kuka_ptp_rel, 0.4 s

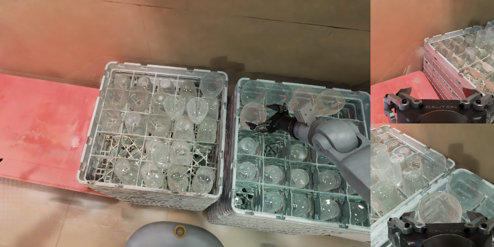R joints -123 -25 71 99 83 -16 -18, 557 -225 843, 48 50 -72, 72 -69 0, 100. L joints 117 -38 -107 -93 -37 27 77, 297 553 944, 68 -43 -59, -50 -86 5, 101. Camera 168 -29 1667, 36 5 -93, 13 -99 0

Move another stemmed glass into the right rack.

R: PTP_REL {A1 4.21, A2 -2.85, A3 3.86, A4 7.77, A5 7.78, A6 -6.65, A7 8.03}
R: GRIP(100.8)
